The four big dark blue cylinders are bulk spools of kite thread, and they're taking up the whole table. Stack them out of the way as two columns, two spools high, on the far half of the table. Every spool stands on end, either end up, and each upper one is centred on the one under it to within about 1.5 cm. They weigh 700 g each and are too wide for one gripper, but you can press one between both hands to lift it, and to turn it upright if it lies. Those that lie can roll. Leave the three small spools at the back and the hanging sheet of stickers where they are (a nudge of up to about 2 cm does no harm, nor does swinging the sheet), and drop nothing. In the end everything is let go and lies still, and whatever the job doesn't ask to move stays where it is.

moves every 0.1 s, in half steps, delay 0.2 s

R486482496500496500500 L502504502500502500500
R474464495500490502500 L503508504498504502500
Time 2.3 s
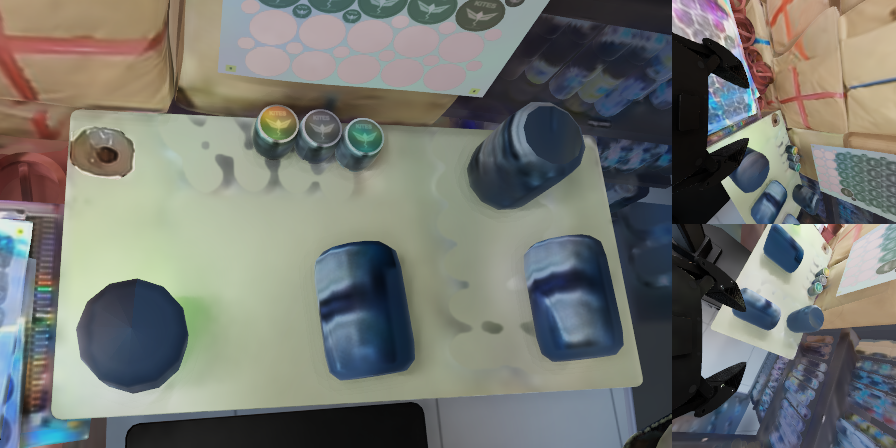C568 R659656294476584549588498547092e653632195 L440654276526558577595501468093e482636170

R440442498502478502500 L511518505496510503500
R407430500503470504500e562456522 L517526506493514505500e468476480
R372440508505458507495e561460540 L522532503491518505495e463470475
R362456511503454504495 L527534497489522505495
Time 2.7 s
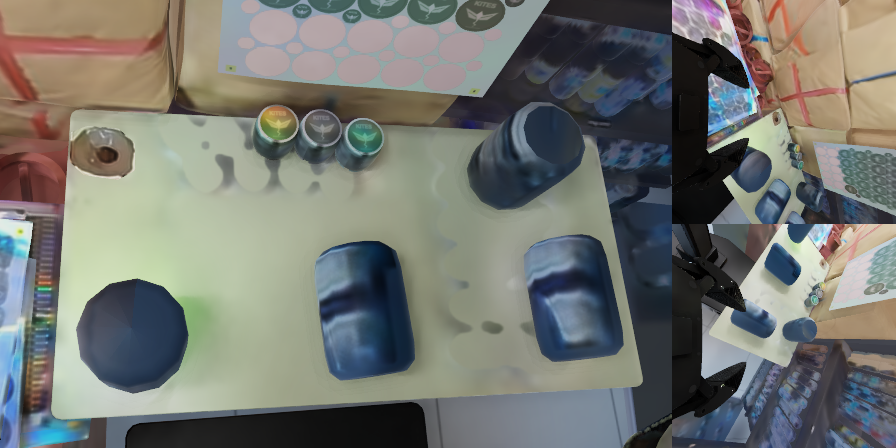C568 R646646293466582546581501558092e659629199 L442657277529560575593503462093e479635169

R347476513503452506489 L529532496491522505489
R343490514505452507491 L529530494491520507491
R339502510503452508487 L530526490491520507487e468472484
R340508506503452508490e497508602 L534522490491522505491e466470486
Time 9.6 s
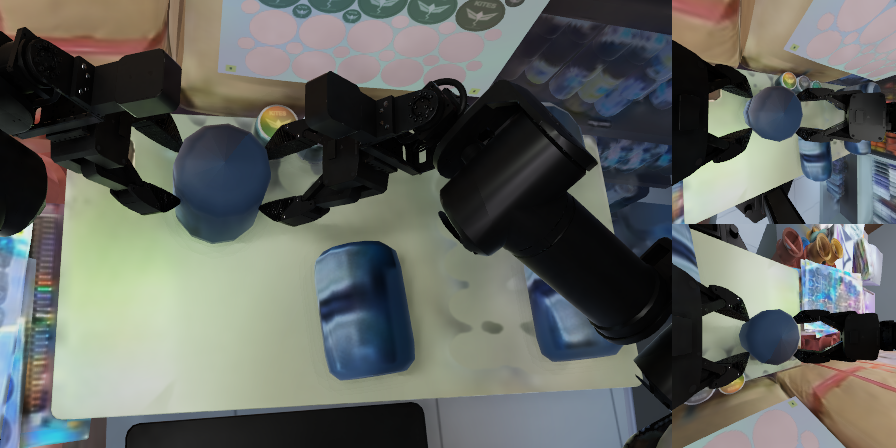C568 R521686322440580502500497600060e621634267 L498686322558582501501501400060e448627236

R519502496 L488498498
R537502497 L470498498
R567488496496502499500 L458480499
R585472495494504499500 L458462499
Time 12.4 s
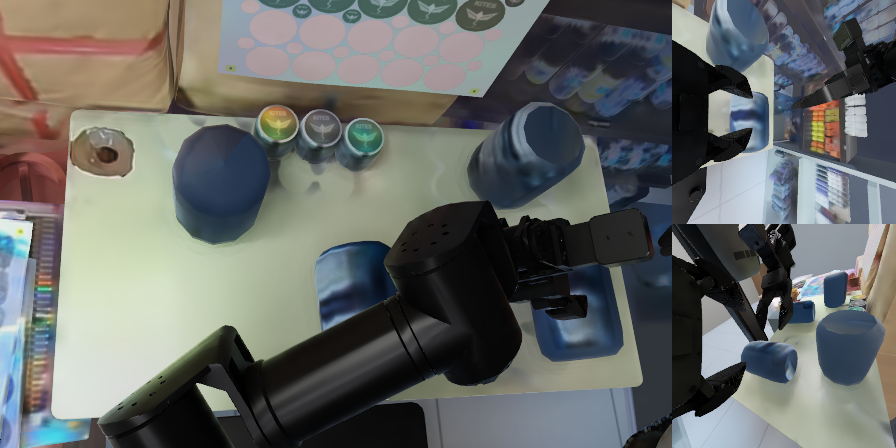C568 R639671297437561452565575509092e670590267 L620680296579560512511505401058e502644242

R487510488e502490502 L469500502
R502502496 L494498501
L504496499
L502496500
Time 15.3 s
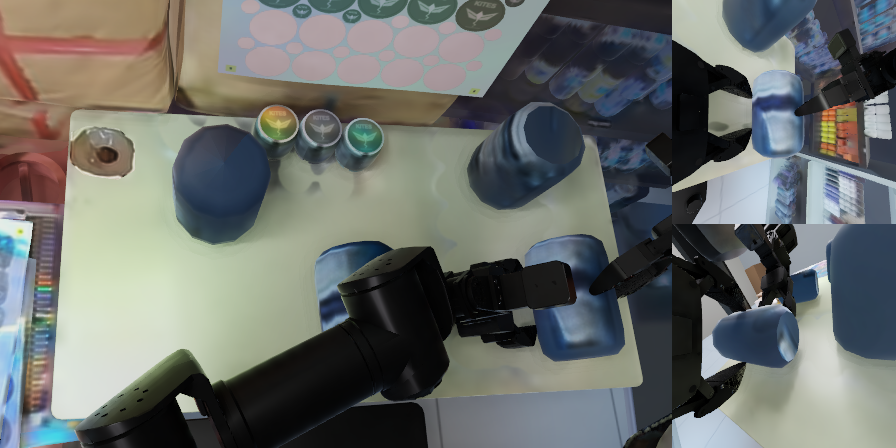C568 R634696293437561451566575508093e662602271 L620706294579560513514504401058e499645241

R476496501499498508500 L529464498503504490500
R472496500499498508500 L533456496503504490500
R468494500499498508500 L539450495503506488500
R468488502499498510500 L541442495504506486500
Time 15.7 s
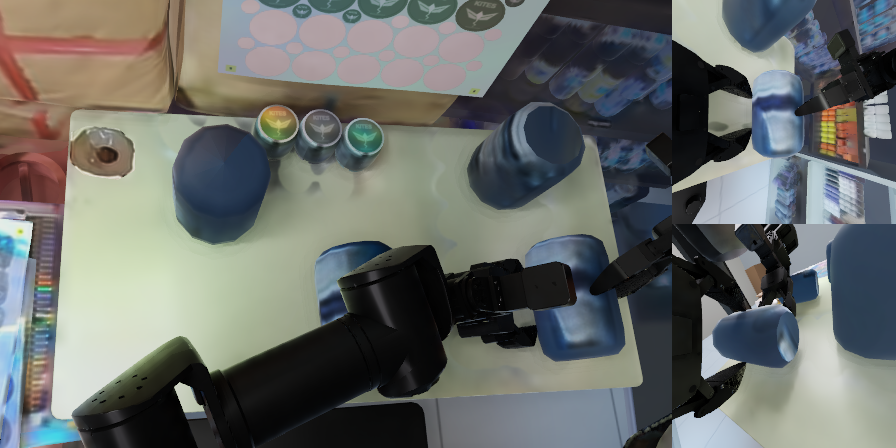C568 R634696292437560451566575507093e662602271 L620706294579560513513505401058e498644243

R466480502499498510500 L543432497504506486500
R468462502499498510500 L543416495506506487500e499488524
R467448504499500510500 L541402497506504487500e495486528
R467446504499500510500 L539398497506506487500
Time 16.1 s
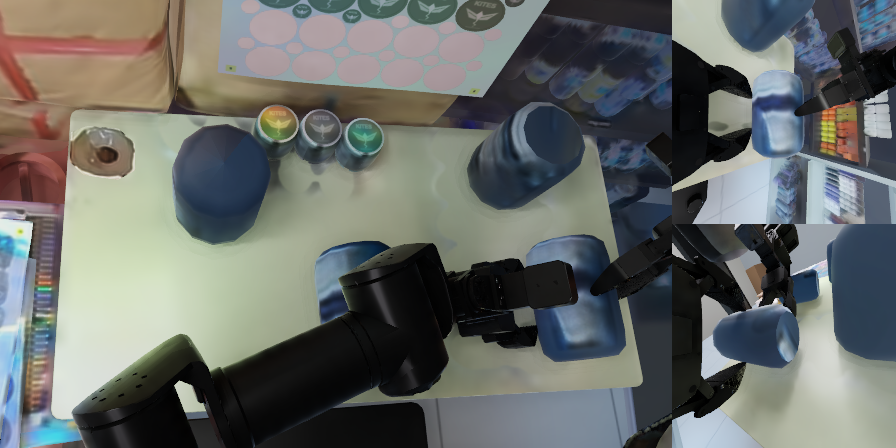C568 R634693292438560450566575507093e663601271 L620704293579560513513504401058e497644244

R468448502501498510500 L537402495506506487500
R468464502501498510500 L537418497506504487500
R467480504499498510500 L539434497504504486500
R468488502499498510500 L537442495504504486500
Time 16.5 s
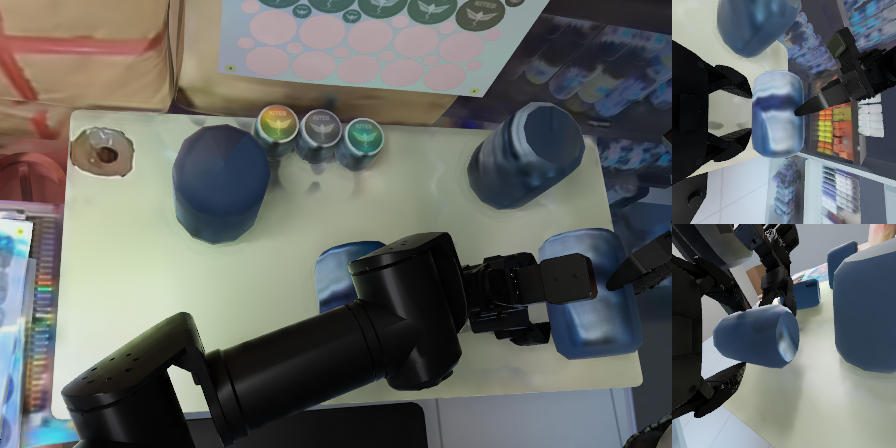C568 R634686292438560451566575507093e666597269 L620696294579560513513505401058e495642247

R468488502499498510500 L537444495504504486500
R468488502499498510500 L539444495504506486500
R468490502499500510500 L539444495504506486500
R468490500499500510500 L539444495504504486500
R468490500499498510500 L539444493504504486500
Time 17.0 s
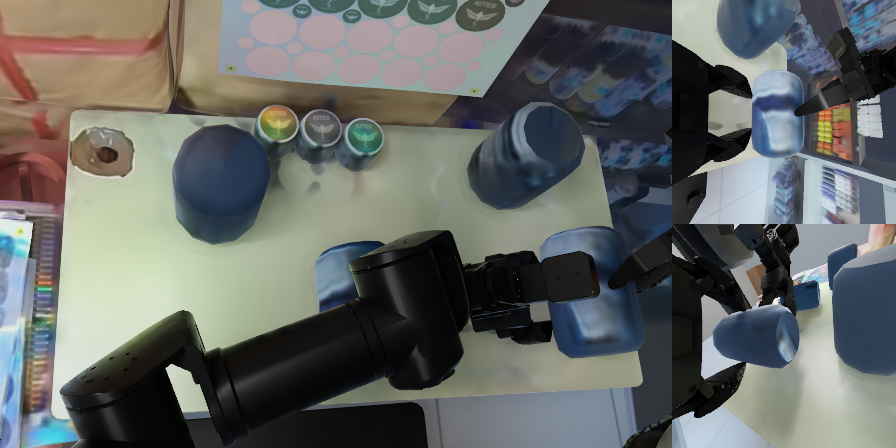C568 R634686292438560451566575507093e666596269 L620696294579561513513505401059e495642247

R470488500499498510500 L539444493504504484500
R470488500499498510500 L539444493504504484500
R468488502499498510500 L539444495504506486500
R468488502499498510500 L539444495504506486500
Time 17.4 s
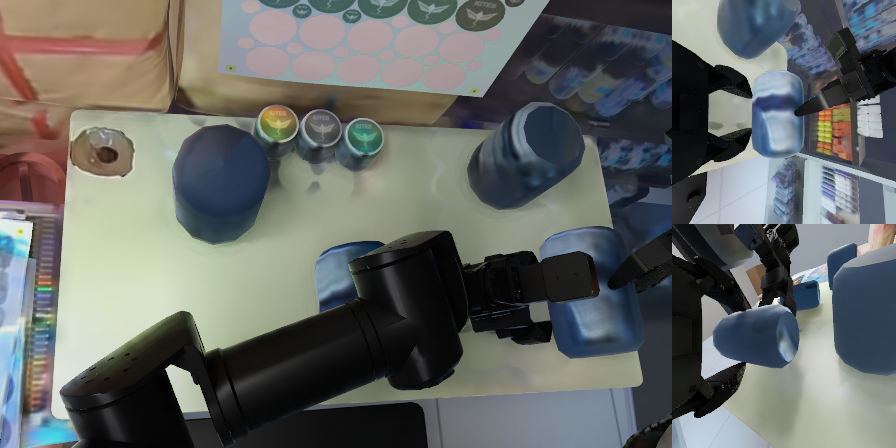C568 R634686292438560451566575507093e666596269 L620696294579560513513504401059e495642247

R470488500499498510500 L539444495506504487500
R470490500499498510500 L539444493504504486500
R468490500499500510500 L539444493504506486500
R468488500499500510500 L539444493504506486500
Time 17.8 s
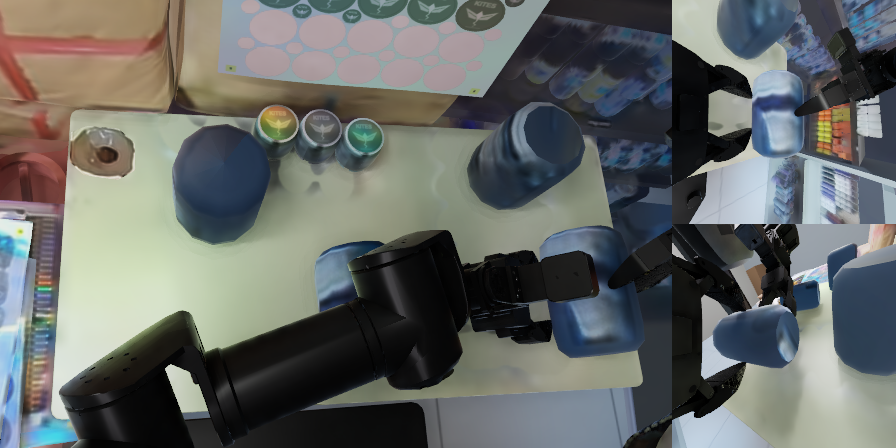C568 R634686292438561451566575508093e666596269 L620696294579560513513505401059e495642247

R468488500499498510500 L539444493504504486500
R470490500499498510500 L539444493504504486500
R470488500499498510500 L539444493504504486500
R468488500499498510500 L539444495504506486500
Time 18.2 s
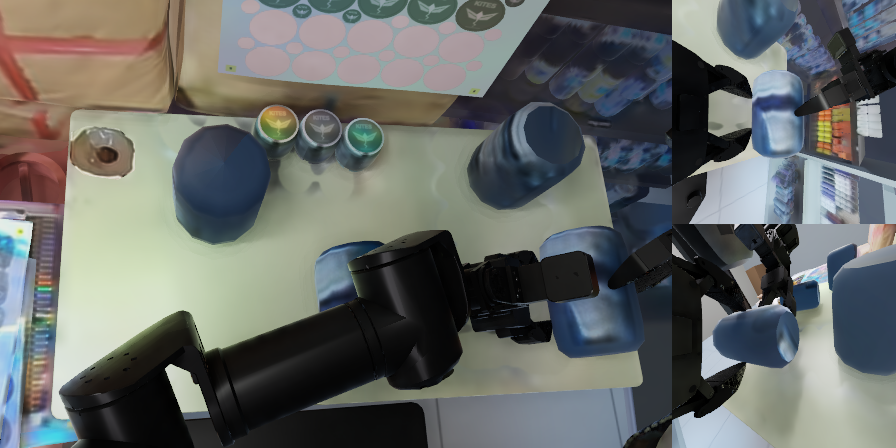C568 R634686292438561451566575508093e667596268 L620696294579560513513505401059e495642247

R468488500499498510500 L539444495504506486500
R467472504502498512500 L534428498510502487500
R466456510508496513500 L532410502514500488500
R463428520520496517500 L526382515525500493500
R458408527528494518500 L521362527535502496500
R455392539540496521500 L517346540547504498500
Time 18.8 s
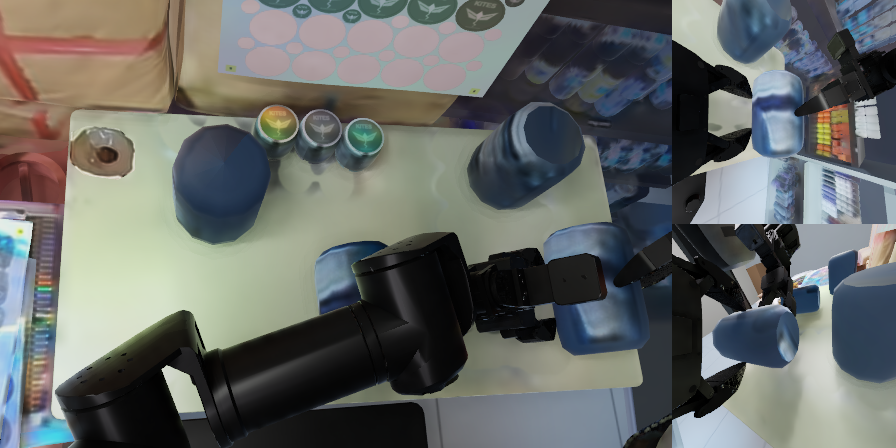C568 R633680294437563454564575514093e671592264 L619690295577561519515512402059e494641249

R452388546547496524500 L512344548554506501500
R451394550550496522500 L512350550557508499500
R449404552550496520500 L510362550557510499500
R447416552552496519500 L510378546557508499500
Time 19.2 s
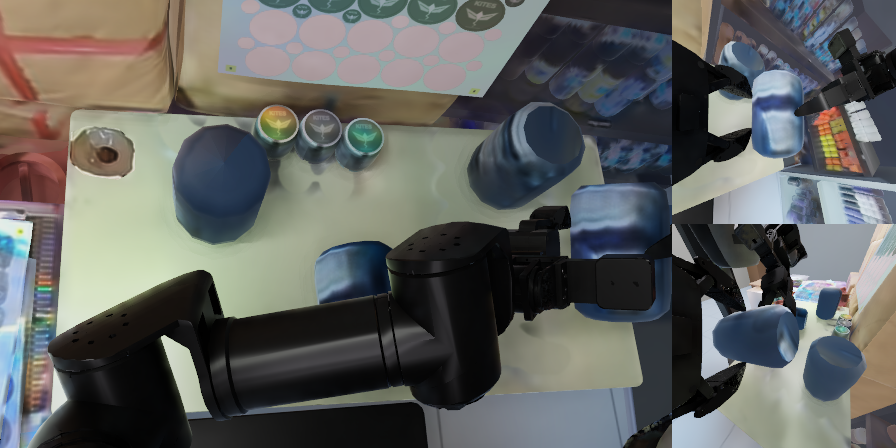C568 R630661304432569475558572539093e680583252 L615669308572557539513544411059e492636257

R447422554552494517500 L513386544557508497500
R445434552550492516500 L513400540557508497500
R445442552551490514500 L511408538557506497500
R446452548551488514500 L512422530555504499500
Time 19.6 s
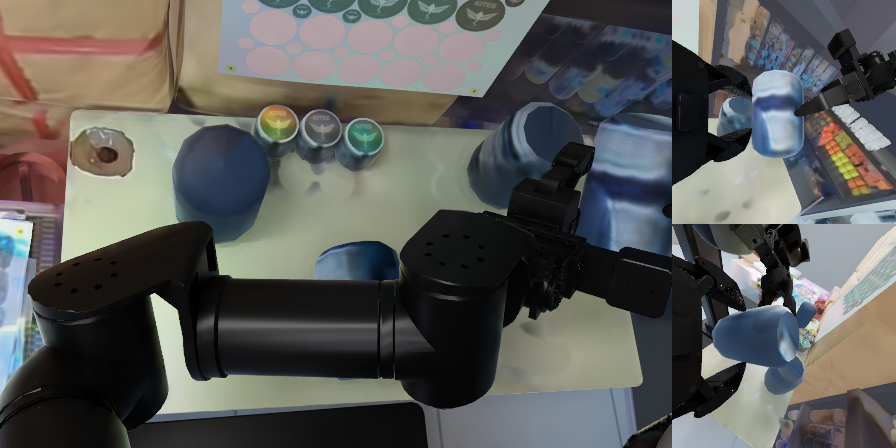C568 R625648317427569502553554565093e684577242 L610652323569542559510575435059e488628264

R446458548551486514500 L515430528553502499500
R448470544549484512500 L517444522551502498500
R449478540547482512500 L516452516550500500500
R449486534543482513500 L517462508546500502500
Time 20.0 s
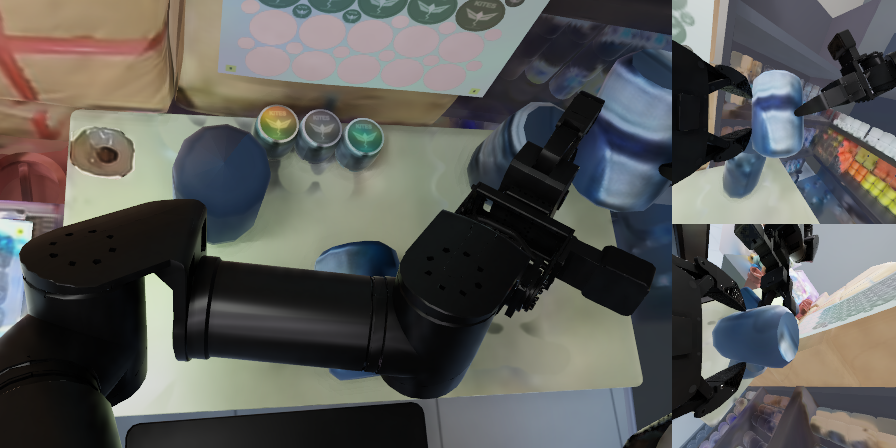C568 R621641330424561523547528584093e686576236 L605642336563519575510594468059e486625268

R450490530541482513500 L521472507542498501500
R448502528534482516500 L520486504538498505500
R447514524528482520500 L518498500531500510500
R453530508514486514500 L524518487515504506500
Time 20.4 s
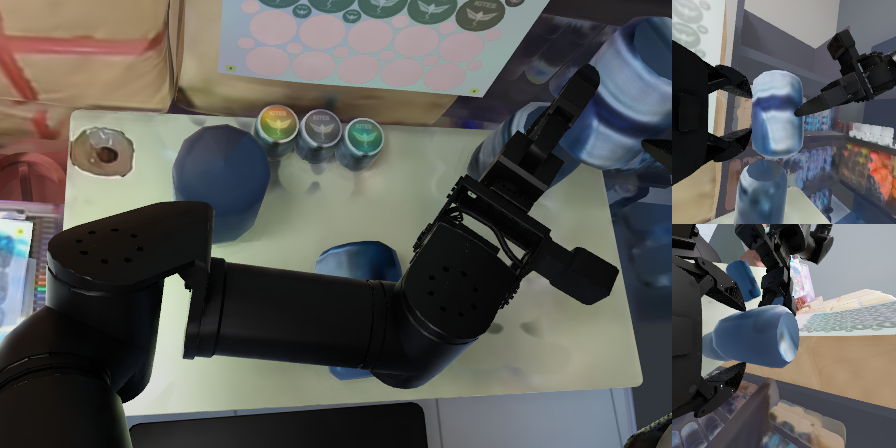C568 R618641339419548533539503592093e685579238 L601639344557497582506600499059e488626267

R458536495505490509500 L531530478504508499500e517526478
R463526491503492506500 L536522472501510496500e513526477
R463512491501492506500 L533510476501508496500
R467498494503492506500 L533496478503508494500
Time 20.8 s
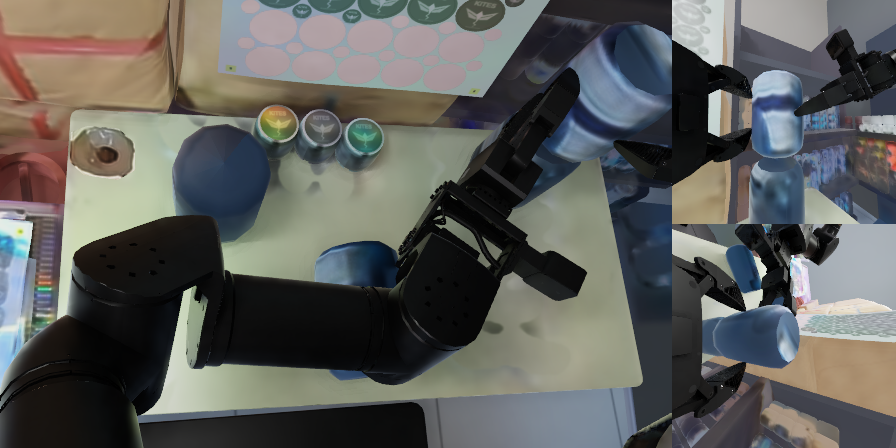C568 R616650341417544534537499593093e684584243 L599647345555495583501600505059e490628265

R468494496503492506500e495518505 L531490480503508494500
R470492494503494506500e496516503 L529490481501508496500
R472492495503494506500 L529490481501508496500
R472492495501494504500 L529490481501508496500
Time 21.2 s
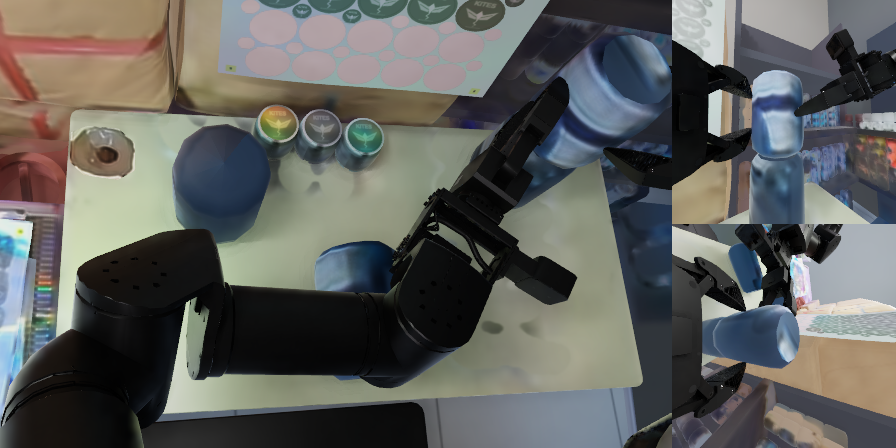C568 R616652341416544533537499593093e683586244 L599650345555495584502600505059e491630264

R472492495501494504500 L526490483501506496500
R472490495501494504500 L524492485502506498500
R472492495501494504500 L524494485500506498500
R472492495501494506500 L524494483500506498500
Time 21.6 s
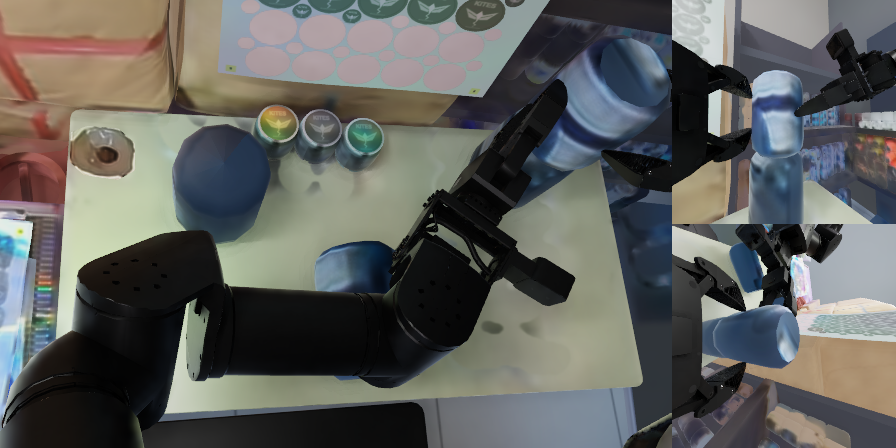C568 R616653341417544533537499593093e683586244 L599651345555495583502600505059e491630263

R472492495501494506500 L524492483500506498500
R472492495501494504500 L524492483500506498500
R472492495501494504500 L524492483500506498500
R472492495501494504500 L524492483500506498500
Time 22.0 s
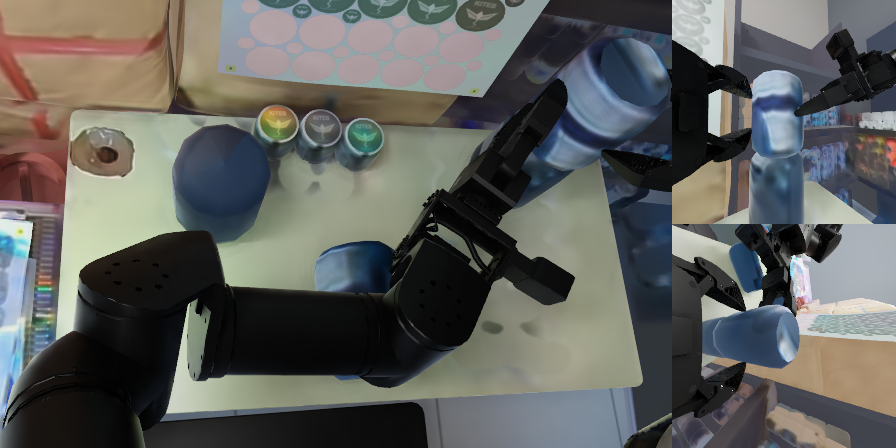C568 R616653341416544533537500593093e683586244 L599651345555495583501600505059e491630263

R472492495501494504500 L524492483500506498500
R472492495501494504500 L524492483500506498500
R472492495501494504500 L524492483500506498500
R480494496 L516496488
R486496498502498502500 L507498495500502500500
R496498498 L497500496
R509500495500500500500 L488502498500500500500
R530500488 L467502490
R551500482 L448500483
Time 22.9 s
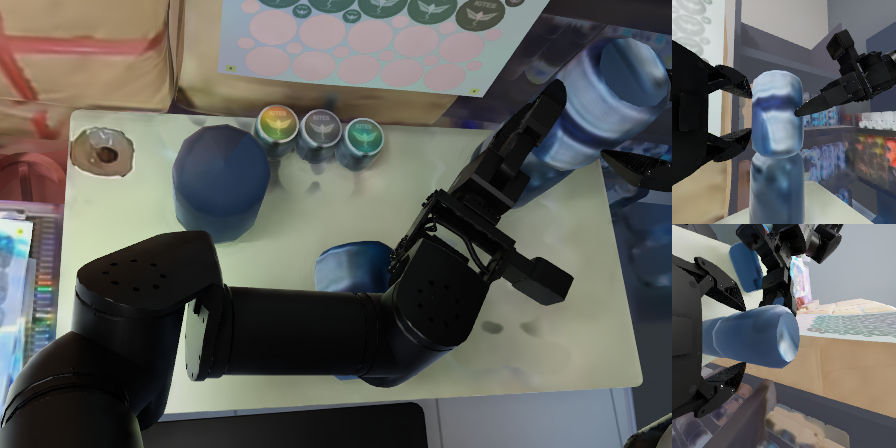C568 R616653341416543533536499593093e683586243 L599651345555495583502600505059e489630263

R542510441500496498500 L449516490497504506500
R523522400498492498500 L458528495495512509500
R477548382497484496492 L439540484490524519507
R440566386497476494492 L417548469485532526507e370440490
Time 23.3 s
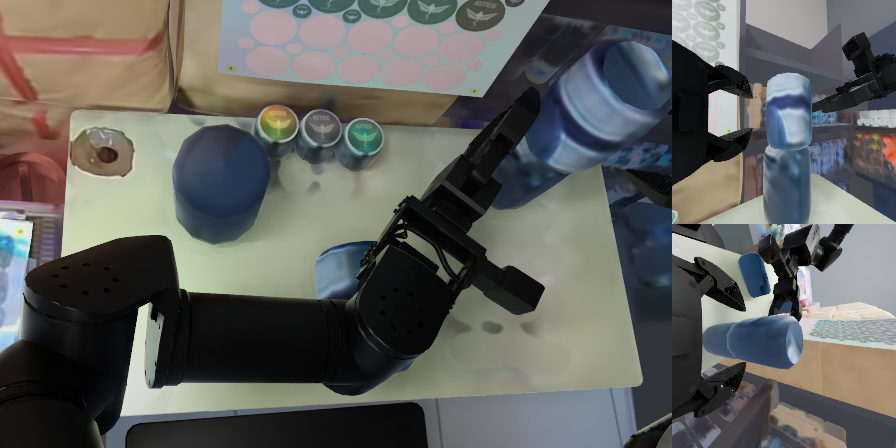C568 R623654329415543531533498594093e685584239 L590654342559498581499600503058e477627262

R399568405497470494478 L400542447484534530521e360426474
R384568427497472494482 L401530425484536530518
R371558437497472496476 L406518401484536530523
R373556438497472496484 L409514388486536530515
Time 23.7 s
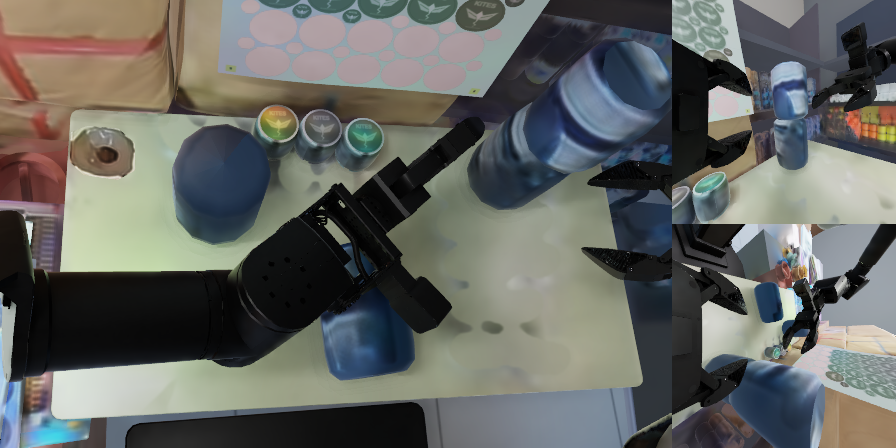C568 R606668310414549515515498599074e685585238 L574663329576521561479597493076e454614258

R381544439499472496490 L419512375486534529510
R391538438499474496500e479556524 L423512373487532527505e427444422
R414526445500478498500e482548514 L436518381487528523500e447464427
R428516447498482500500 L442524400490520519500
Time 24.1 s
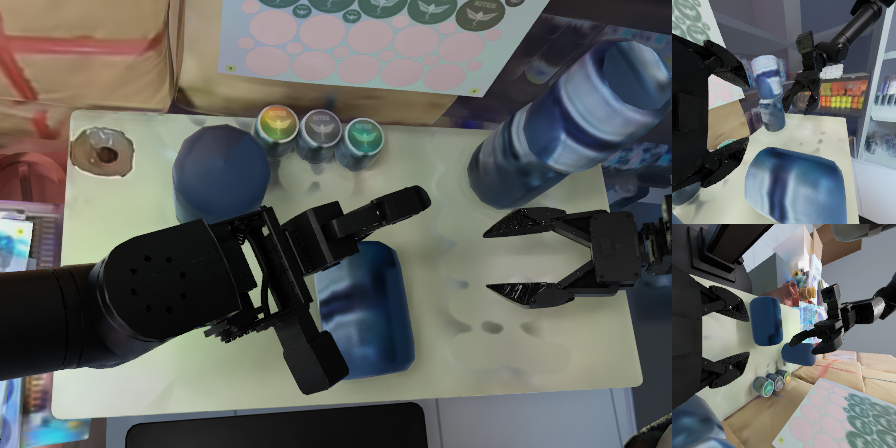C568 R583680298416554497496499600059e681594244 L558667303583544535456590491092e436600248

R458512464498488498500 L462526431495514511500
R472502478500490500500 L475528459497508508500
R491500491 L488516482
R494498497 L493508495
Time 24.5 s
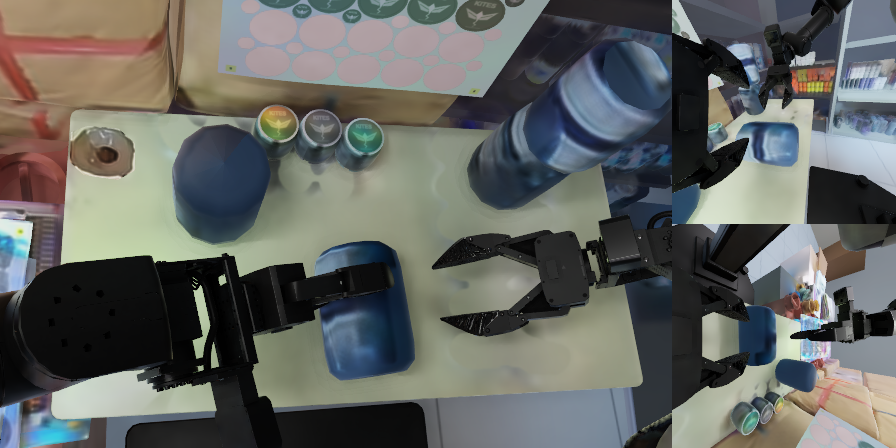C568 R573682290417555489486500599058e679599246 L550672287582553524448585492092e430595238

L496502501
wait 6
R500520500 L502518500
R498542500 L502536500
R499568496 L506558499
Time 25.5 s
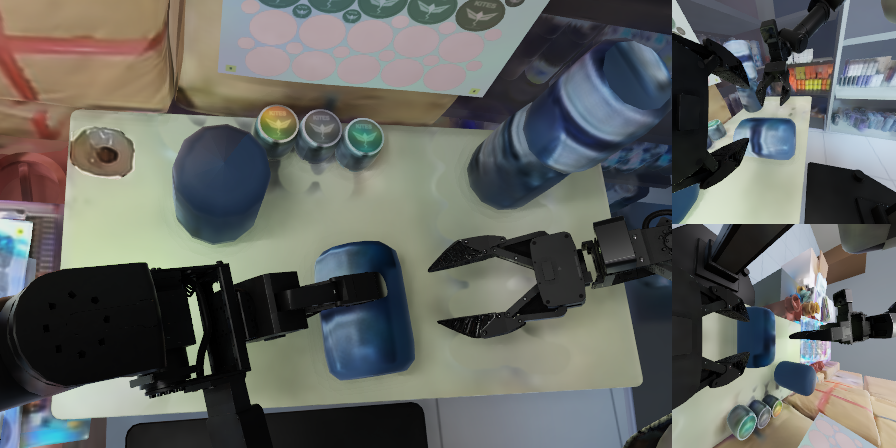C568 R573683290417555488485499599058e677602247 L549674287581554524446584493092e430596239

R498582498 L506572499
R497582496 L508576497
R494574497 L510572497
R488550497 L514554498
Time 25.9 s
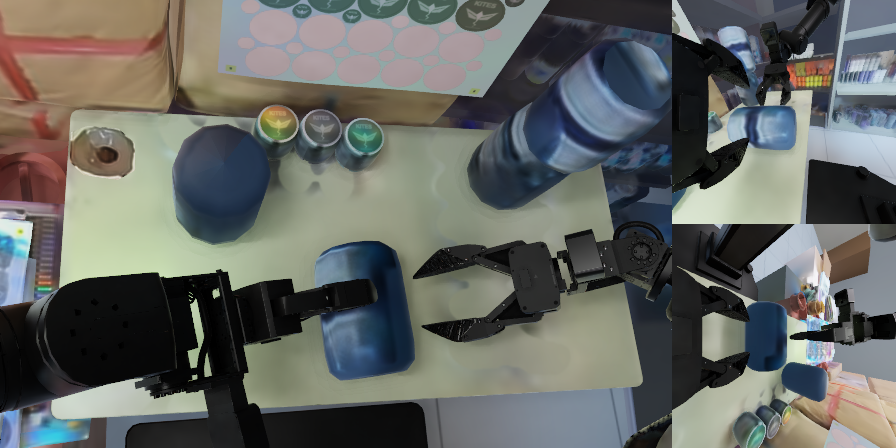C568 R572698290417555488485499599058e673609249 L550687287581554524446584493092e434601242

R485532494 L516538498e520534504
R484514496e491518493 L516520500e512526500
R488506497e495514491 L514510502
R490500499 L512504502
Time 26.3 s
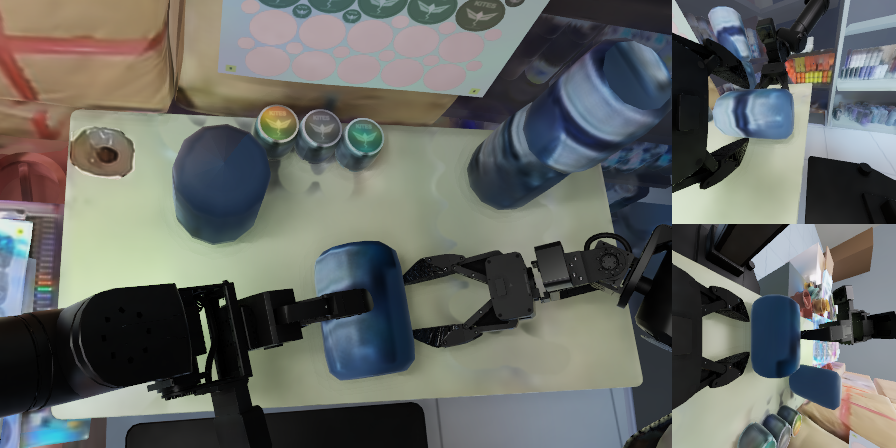C568 R569705289418555487485500599058e669614250 L552696287581554523446584492092e437607244

R490498497 L510504501
R490496497 L506502501
R490494499 L506500501
R488490498499500504500 L506498499
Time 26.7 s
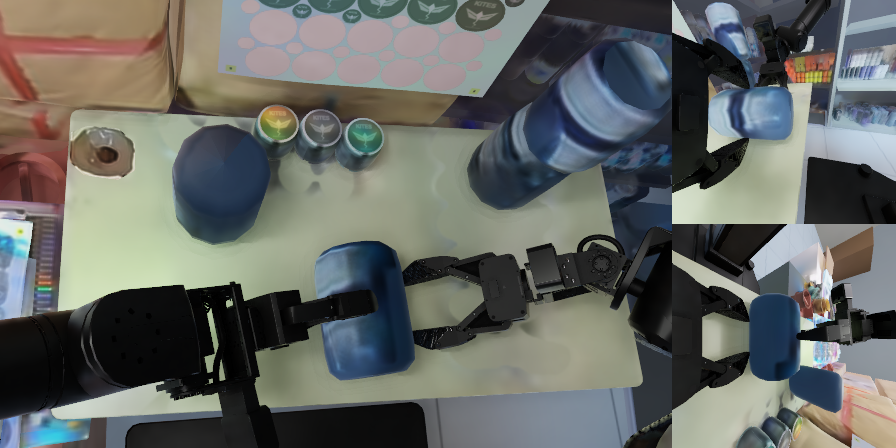C568 R568706289418556488485500599058e668616250 L554696287581554523446584492092e438608245

R486488498 L508496497500500498500
R482484498501498506500 L508496497
R476480497501498508500 L511494495499502496500
R468474496501496510500 L515492492
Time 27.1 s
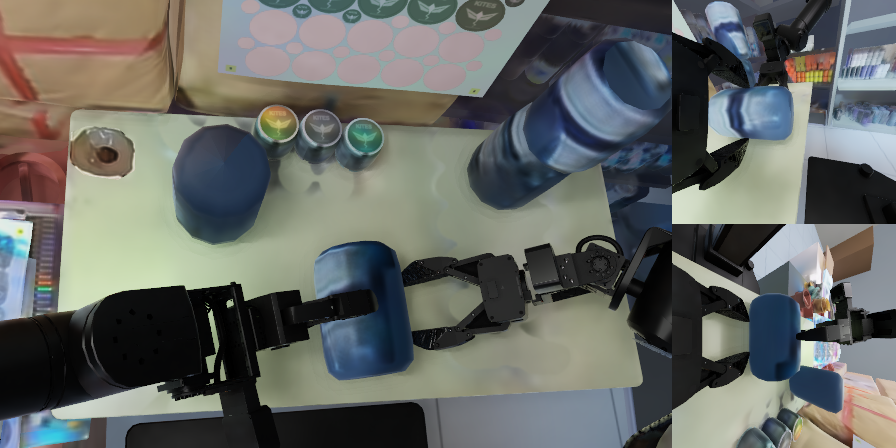C568 R568706289418556488485500599058e668616250 L554697287581554524446584492093e439609245

R462468495500496512500 L517492492
R460460495502498512500 L519482492501502496500
R458450495502498514500 L521474493501504494500
R458434495502496514500 L521458491501504494500
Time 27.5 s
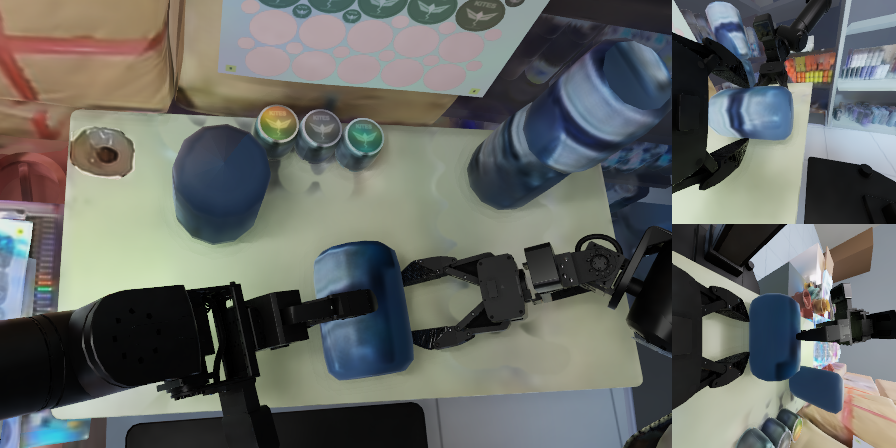C568 R568705289418556488485500599059e669615250 L554696288581554524446584492093e438608244

R460420495500496512500 L521444493501502494500
R462414495502496512500 L521438495501502494500
R462416495502496514500 L521440495501504494500
R460436495502496514500 L519460492501504494500
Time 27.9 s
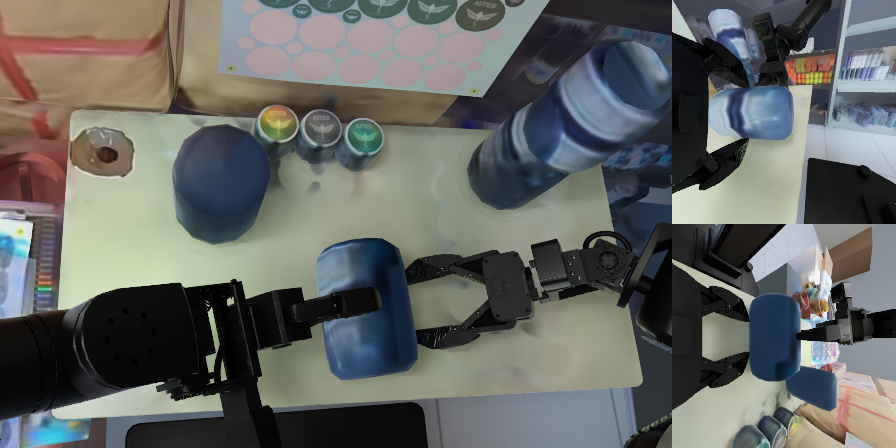C568 R568699289418556488485500599059e671613249 L554690287581554524446584492093e436606243

R460452495502496514500 L519476492501504494500
R461460493500496512500 L519484490499504494500
R461460493500496512500 L519484490499502494500
R463460493502496514500 L519484492
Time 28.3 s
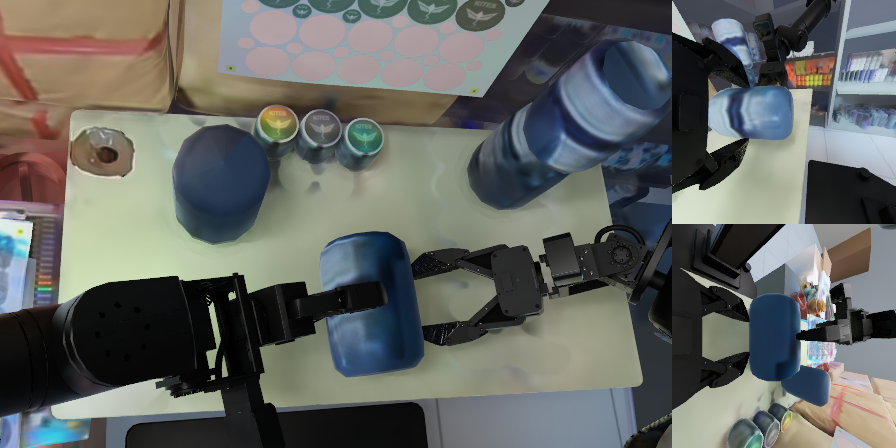C568 R567696289418556487485500599059e672610249 L554687287581554523446584492093e435604243

R463460493502496514500 L519484492501502494500
R463460493502496514500 L521484491501504494500
R463460493502496514500 L519484490501504494500
R463460493502496514500 L519484492501504496500
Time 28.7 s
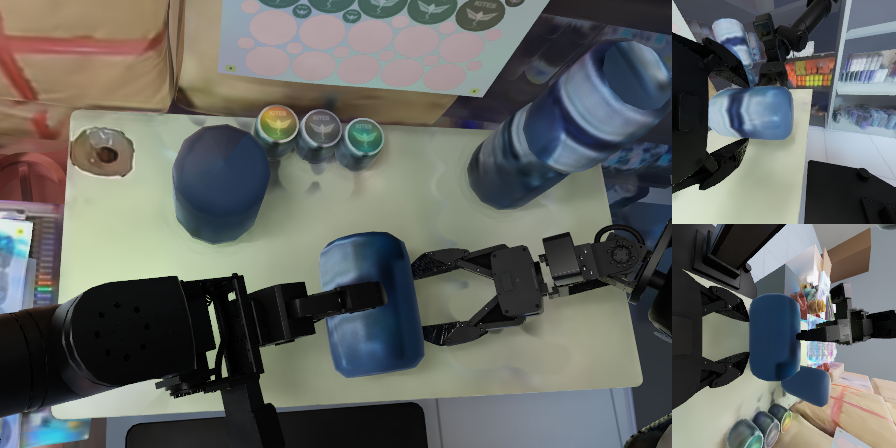C568 R567696289418556487485500599059e673610249 L554687288581554524447584492093e435604243

R456446500508496513500 L512470498507504495500
R449432506515498512500 L506456503513504494500
R436402510525494511500 L493428507525500493500
R428380511533490512500 L483408508533498492500
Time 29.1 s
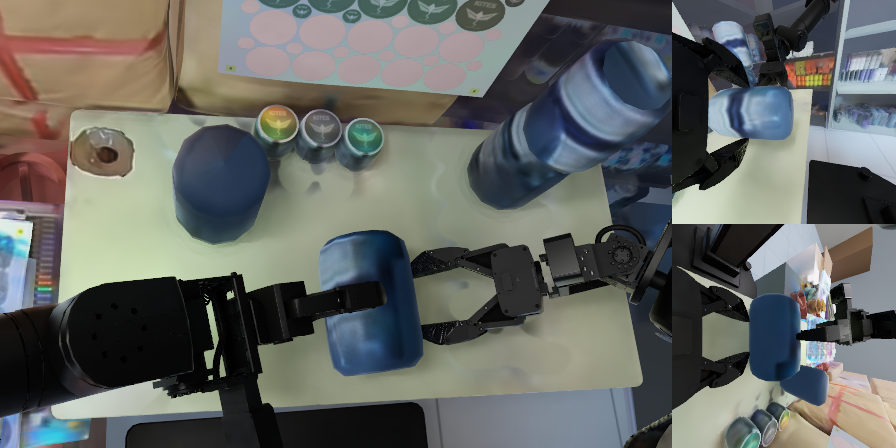C568 R566693290418556490486496599059e673608249 L552684288581553525447584496093e433602240

R420362514543484513500 L472390511541494493500
R413356515549480512500 L466382514547490494500
R409360519551478514500 L461386519549488496500
R407368518550478516500e484514518 L459394525551490498500
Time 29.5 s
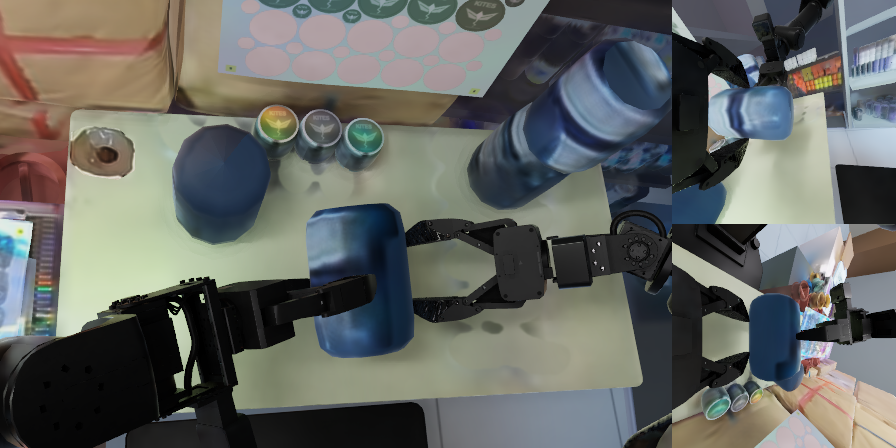C568 R557674298418558502480468593059e675604250 L543666293579542544446582518093e427595229

R405382520550480518500e475528521 L458406533550492502500
R405392520548482522500 L457416537552492505500
R407406520548484522500 L459426541552494507500
R406414522547484524500 L458436545551498508500
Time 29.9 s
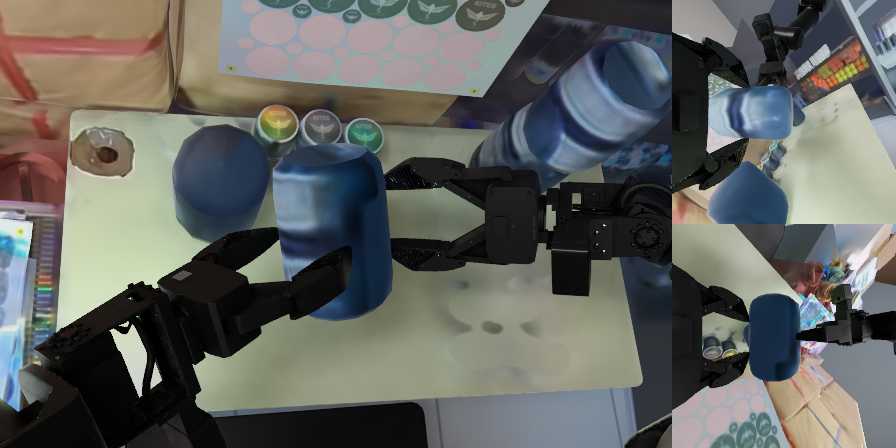C568 R544655309415550515475435572059e672606255 L531649300573526563440568541093e424589219

R409426521547486526500 L460446549553502511500
R411436519547488526500 L461456550553502513500
R418452514547490526500 L466470548553504513500
R420462508547490526500e444552515 L468478546553504515500
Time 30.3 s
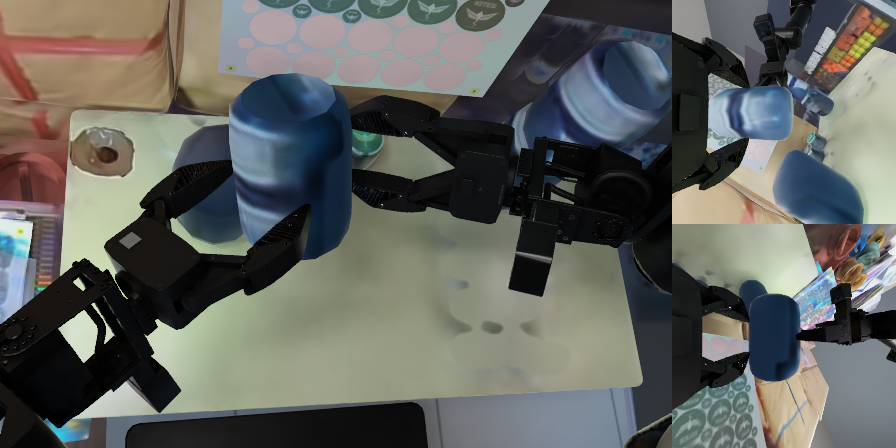C568 R530643324409529530484409538059e663614261 L518640312569505572432539562093e424591219

R426480499543488526500e440554511 L475492539550502516500e516550530
R430490493543486526500 L478500533550502516500e521558529
R442510477530488520500 L489514521535502512500
R454528466514488516500 L501526510521502509500
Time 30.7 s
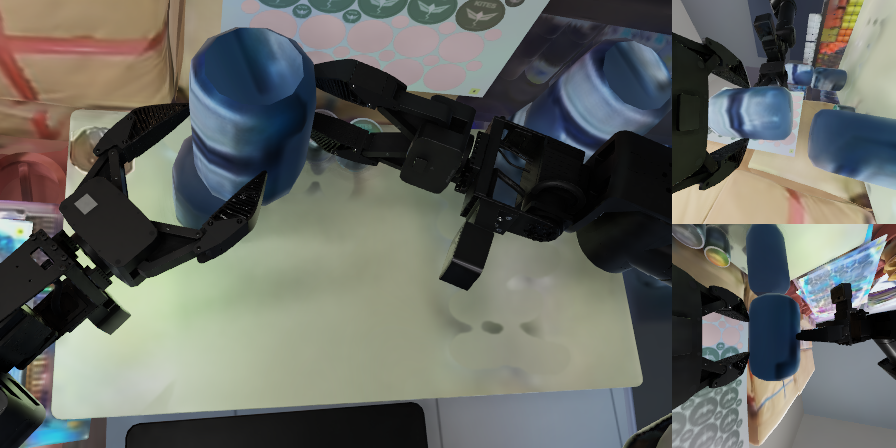C568 R521640331406506534496400507059e655620263 L510640320569491572429509570093e426597223

R463528457505488511500 L512524502512502502500
R469522456499488506500 L516518500506504497500
R473510458497488506500 L518508500
R475504461497490506500 L516502500502504498500
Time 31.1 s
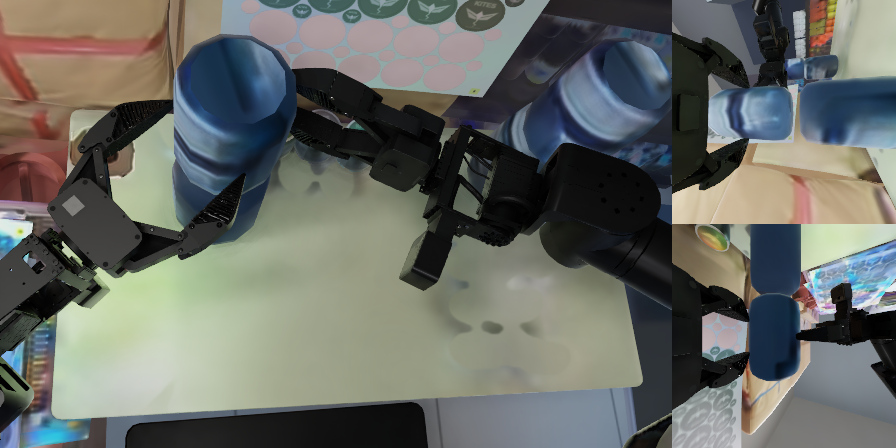C568 R519647333406499535500400499059e649624264 L508647321569488571428499570093e429604227

R476500463498490504500 L516496500
R478498463498492504500 L514494500
R478498465498492504500 L514496500
R480500465499492504500 L512496500501502496500
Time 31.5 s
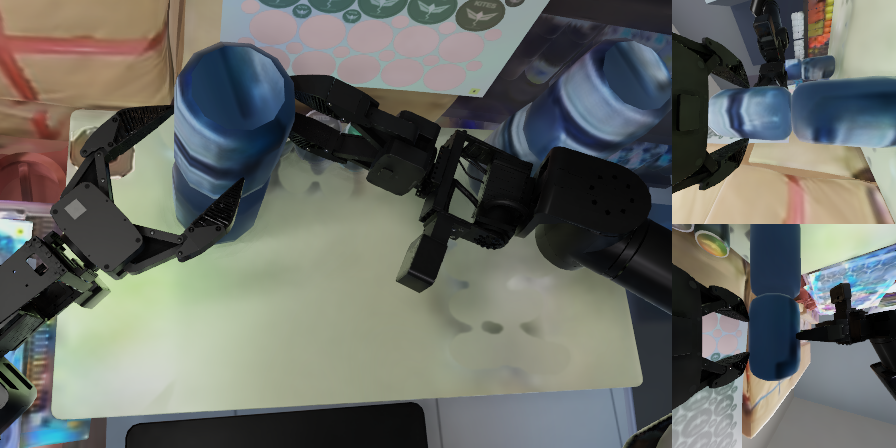C568 R519650333406500535500400499059e648625264 L508649321570489571429499570093e430606227

R480500467499490504500 L512496500
R480502467498492502500 L512496500
R480498469498492502500 L512492502
R480496467498492502500 L512492502
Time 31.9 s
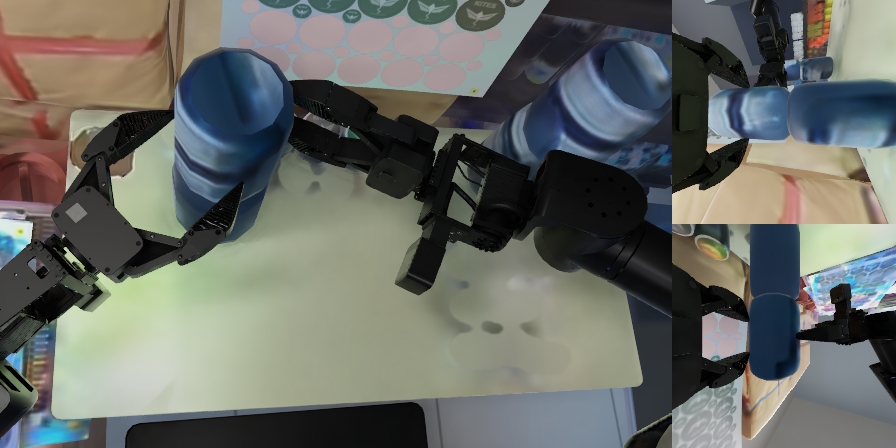C568 R519651333406500534500400499059e648625264 L508651321569489571428500570093e431606228

R480496467498492502500 L512492500
R480496467498492502500 L512492500
R482496467498492504500 L514492500
R482496467498492504500 L514492500
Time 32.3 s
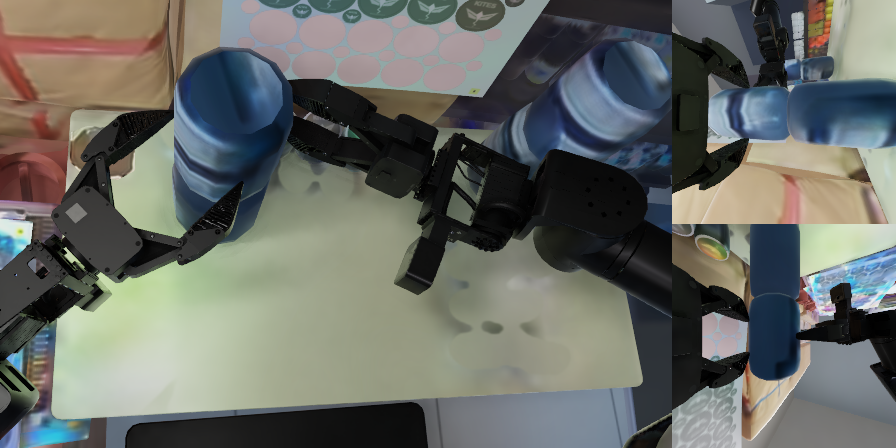C568 R519651333406500535500400500059e648625264 L508651321569489571428500570093e431607228

R482496467499492504500 L514492500
R480496467500492502500 L512492502
R480498467498492502500 L512492502
R480498467498492502500 L512492502
R487498476498494502500 L510492501502500500500
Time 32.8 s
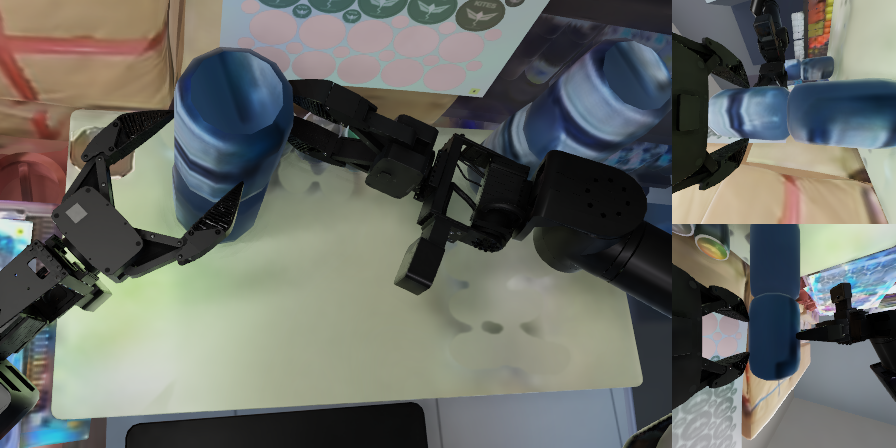C568 R519651333406500535500400499059e648625264 L508651321569489571428500570093e431607228

R492498485500496502500 L506494501
R499500492500498500500 L502496498
R506500501 L496498498500500500500
R528500505 L482498484
R547500512 L468498468
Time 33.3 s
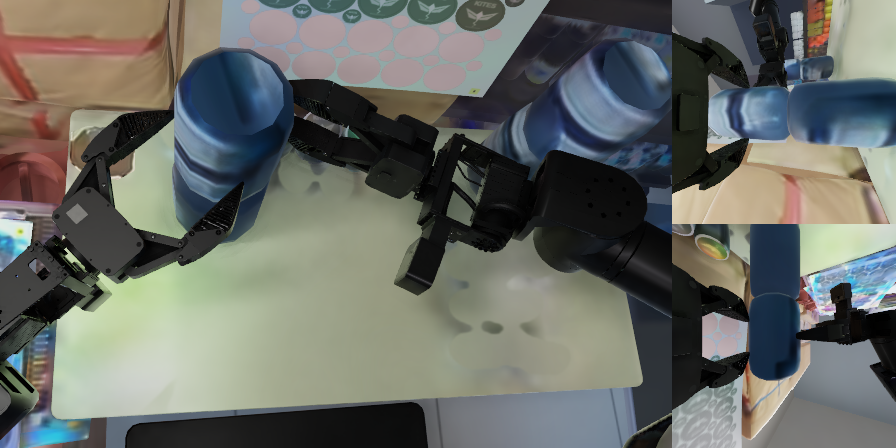C568 R519651332406500534500400499059e649625264 L508651320569489571428499570093e430606227

R576500508 L450496445
R594498494 L436490431
R604500477 L427482424
R603500465e570470444 L427478424
